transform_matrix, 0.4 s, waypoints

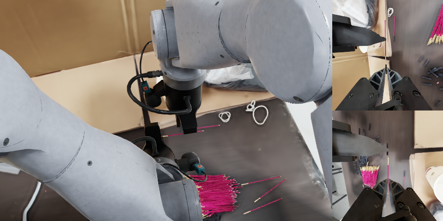R 385 -77 98, -29 0 -96, 96 0 -29, 1. L 373 -4 95, 71 0 -71, -71 0 -71, 4. Camera 100 7 845, 41 -6 -91, -16 -99 0
right matrix: 0.003 0.957 -0.291 0.385 1.000 -0.004 -0.004 -0.077 -0.005 -0.291 -0.957 0.098; gripper: 0.001
left matrix: 0.005 -0.708 0.706 0.373 -1.000 -0.004 0.003 -0.004 0.001 -0.706 -0.708 0.095; gripper: 0.004

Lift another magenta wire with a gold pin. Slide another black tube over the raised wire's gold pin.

right matrix: 0.002 0.957 -0.290 0.385 1.000 -0.003 -0.003 -0.076 -0.004 -0.290 -0.957 0.098; gripper: 0.000
left matrix: 0.005 -0.708 0.706 0.374 -1.000 -0.004 0.003 -0.008 0.001 -0.706 -0.708 0.094; gripper: 0.000
